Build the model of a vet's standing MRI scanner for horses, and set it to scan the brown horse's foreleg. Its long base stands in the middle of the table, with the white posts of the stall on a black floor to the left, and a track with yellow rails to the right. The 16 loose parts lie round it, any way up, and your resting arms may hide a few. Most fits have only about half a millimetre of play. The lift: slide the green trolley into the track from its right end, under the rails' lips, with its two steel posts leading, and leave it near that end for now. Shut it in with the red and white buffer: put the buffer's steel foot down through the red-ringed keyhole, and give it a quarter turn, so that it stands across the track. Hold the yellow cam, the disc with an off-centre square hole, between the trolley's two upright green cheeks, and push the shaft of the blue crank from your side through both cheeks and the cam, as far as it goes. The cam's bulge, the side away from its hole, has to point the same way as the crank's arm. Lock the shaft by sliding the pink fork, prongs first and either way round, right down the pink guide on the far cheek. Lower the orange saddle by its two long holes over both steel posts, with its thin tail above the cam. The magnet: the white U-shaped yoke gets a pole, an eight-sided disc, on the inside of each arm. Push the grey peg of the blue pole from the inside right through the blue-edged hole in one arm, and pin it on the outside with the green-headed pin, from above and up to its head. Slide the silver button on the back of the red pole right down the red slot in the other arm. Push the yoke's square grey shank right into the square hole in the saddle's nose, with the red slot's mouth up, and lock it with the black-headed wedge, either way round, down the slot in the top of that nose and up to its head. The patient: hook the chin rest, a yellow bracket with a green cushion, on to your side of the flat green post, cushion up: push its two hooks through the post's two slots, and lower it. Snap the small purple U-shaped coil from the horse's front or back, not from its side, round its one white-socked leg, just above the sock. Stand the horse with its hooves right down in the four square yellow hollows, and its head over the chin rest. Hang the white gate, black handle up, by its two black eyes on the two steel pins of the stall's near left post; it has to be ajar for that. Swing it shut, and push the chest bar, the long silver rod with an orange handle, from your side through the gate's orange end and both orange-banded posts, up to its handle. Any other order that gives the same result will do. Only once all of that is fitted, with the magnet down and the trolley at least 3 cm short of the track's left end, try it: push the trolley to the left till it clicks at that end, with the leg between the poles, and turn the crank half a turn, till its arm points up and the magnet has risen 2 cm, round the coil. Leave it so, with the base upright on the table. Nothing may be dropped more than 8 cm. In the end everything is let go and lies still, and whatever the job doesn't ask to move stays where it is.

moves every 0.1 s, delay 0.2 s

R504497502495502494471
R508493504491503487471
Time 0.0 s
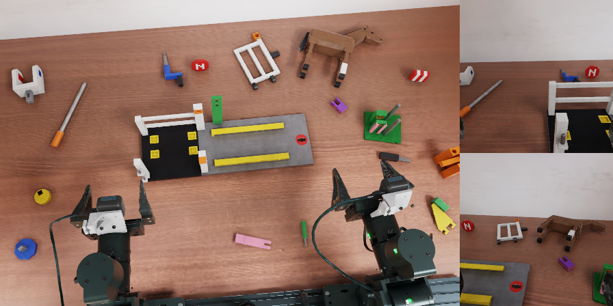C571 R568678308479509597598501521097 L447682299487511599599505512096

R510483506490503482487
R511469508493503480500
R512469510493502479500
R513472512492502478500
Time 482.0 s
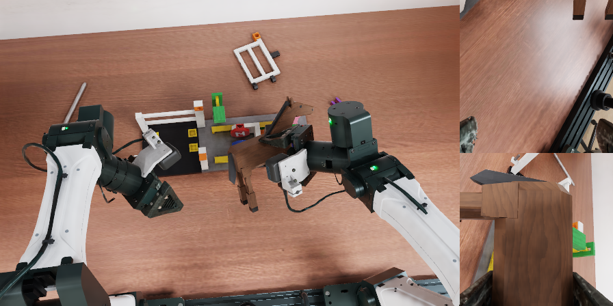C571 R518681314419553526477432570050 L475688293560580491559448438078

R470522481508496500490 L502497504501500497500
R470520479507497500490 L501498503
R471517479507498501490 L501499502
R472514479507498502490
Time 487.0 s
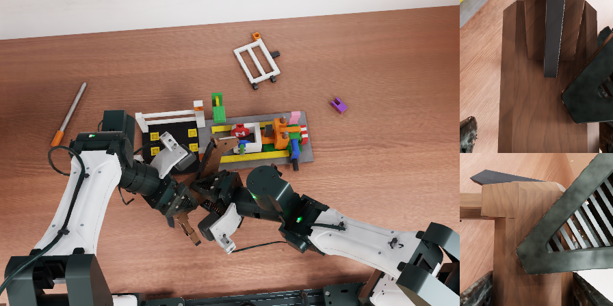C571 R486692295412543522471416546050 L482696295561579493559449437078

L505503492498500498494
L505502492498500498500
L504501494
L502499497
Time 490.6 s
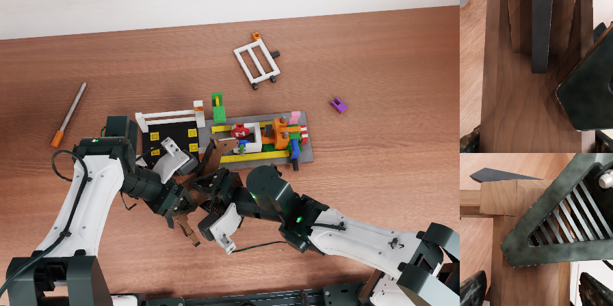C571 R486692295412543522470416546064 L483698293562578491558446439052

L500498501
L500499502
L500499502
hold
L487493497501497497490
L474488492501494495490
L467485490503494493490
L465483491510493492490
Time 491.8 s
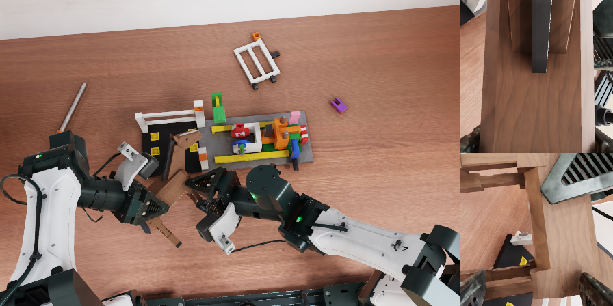C571 R484689294411540521472415545064 L468690290569573507563445446052

R504511500 L479487494519490495490
R502507499 L479488494520490496490
L480490494520490498490
L481491494520490499490
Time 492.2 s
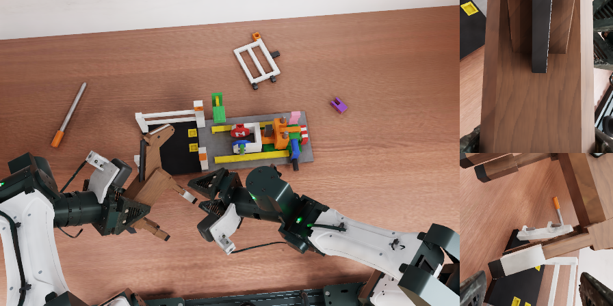C571 R485692295412543522471416546064 L460685290569567528568453444052

R499498500 L481491494520490502490
L481491495520490503490
L482492494519490505490
L482493493519489505490
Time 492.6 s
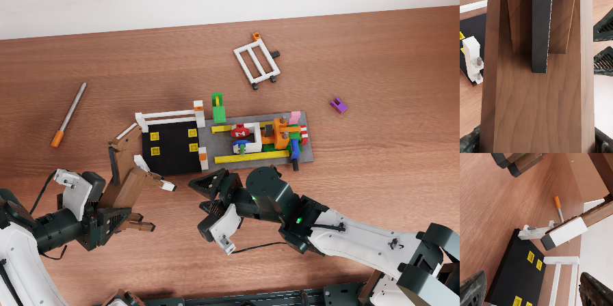C571 R485692295412543522471416546064 L451681288560561551578468446052

L483494493518489507490
L483494493518489508490
L484494493517489509490
L483494492517488509490
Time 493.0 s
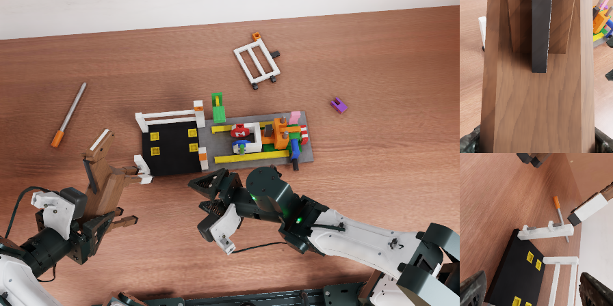C571 R485692295412542522471416546064 L444677286545555570588485455052

R511496498 L490497495512493506490
R523491497 L497500499508498502490
R530483494501499500500 L501502501504501499490
R530473492502498502500 L501504500502500497490
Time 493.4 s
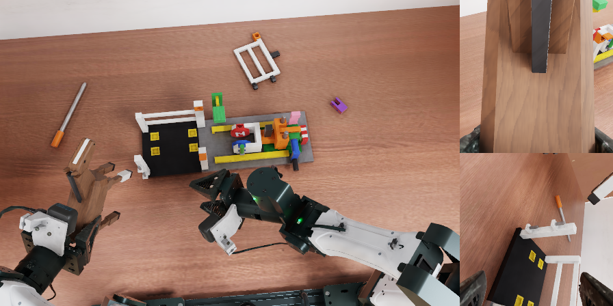C571 R487694295413544522470417547064 L438675283530549582594501465052

R526478504498502503483 L501504500501500497490
R524486519494506503483 L501504500501499497490
R519494522492507503492 L501504500501499497490
R518492524490508504500 L500503500
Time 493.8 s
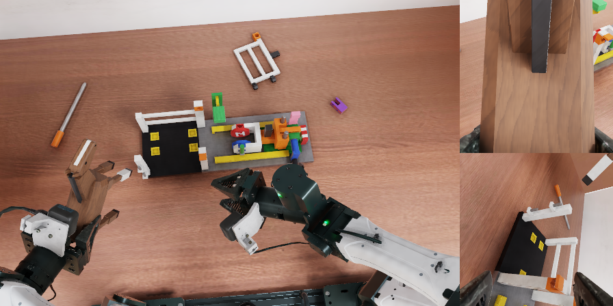C571 R498689296415545526471418549052 L439674283530547583593503464052

R518491526488509505500
R516489527489509505500
R516485528490509507500
R519485530489510508500
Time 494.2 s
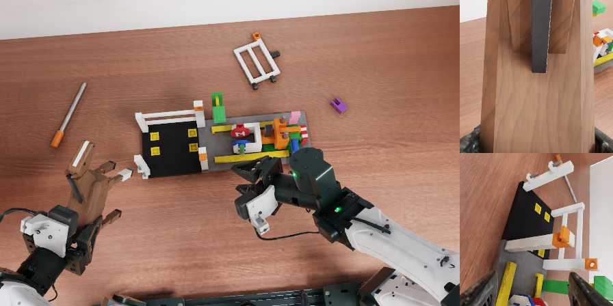C571 R507692305419549532478424560049 L439675283531546583594501465052

R518486527490509507500
R519485526490510508500
R522484527490510508500
R520485525490510508500
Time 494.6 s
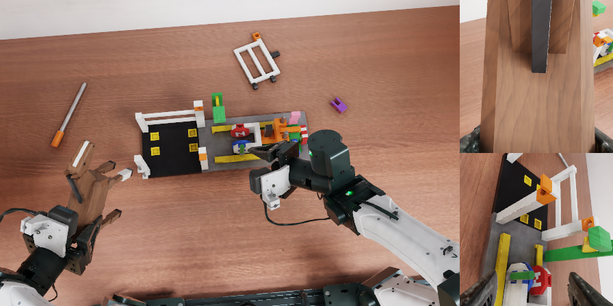C571 R516692316422550538490431572049 L439675284531546584594501465052

R522485524490510508500
R524485524490510509500
R523484522492509509500
R523485522492510510500
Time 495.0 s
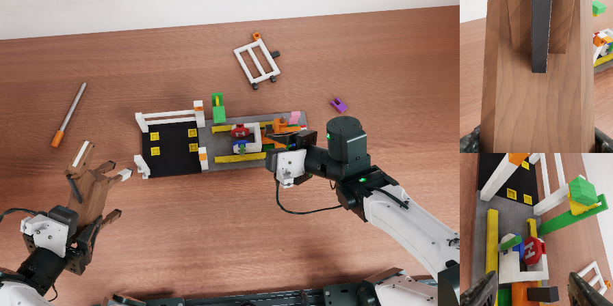C571 R524692323426552543503439579049 L439675284531546584594501465052

R526487522491510510500
R524488521491509509500
R524490523492509510500
R524492525492510510500
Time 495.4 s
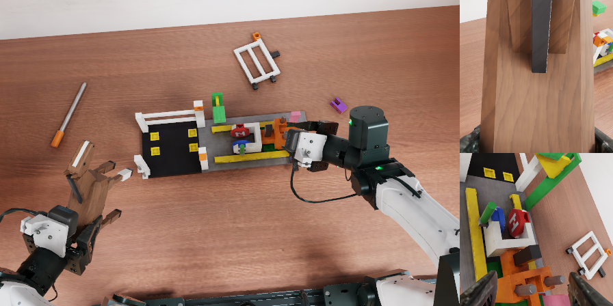C571 R535692330429552548518448583049 L439675284531546584594501465052

R523493523493510510500
R523495525493510510500
R524498527493510511500
R524500528494510510500
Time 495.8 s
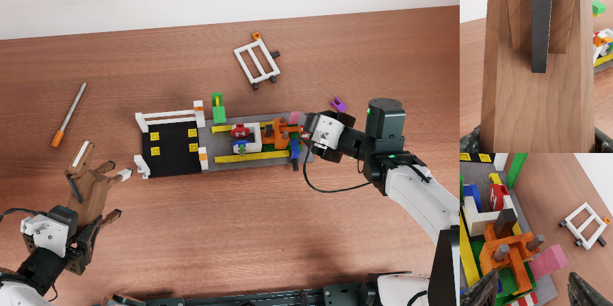C571 R546695337433553552533459585049 L439675284531546584594501465052

R525502526494510510500
R526503526494510511500
R528504526494510511500
R528506524494510511500
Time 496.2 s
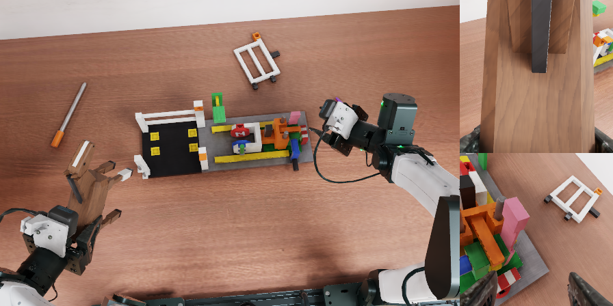C571 R554700344436554555546469583049 L439675284531546584594501465052

R529507523495510511500
R530508522495510511500
R531509520494510511500
R528507518495509511500
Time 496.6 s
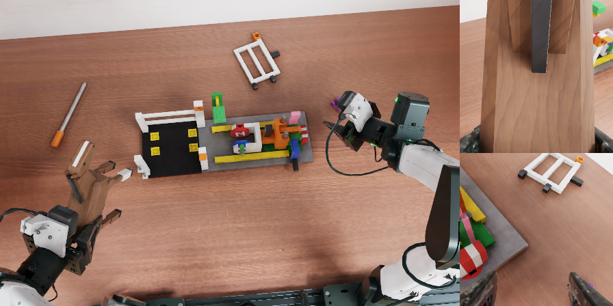C571 R565707350440554559559480578049 L439675284531546584594501465052

R524504516497507510500
R519501514498506509500
R513497513500504507500
R511495512500503506500
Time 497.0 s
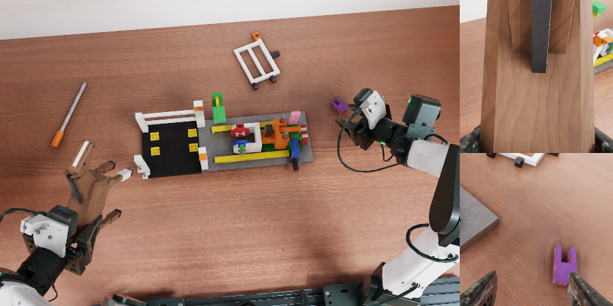C571 R575714354443554561569491572049 L439675284531546584594501465052

R510495511501502506500
R510495510501502505500
R508495509501502505500
R507494510501501504500
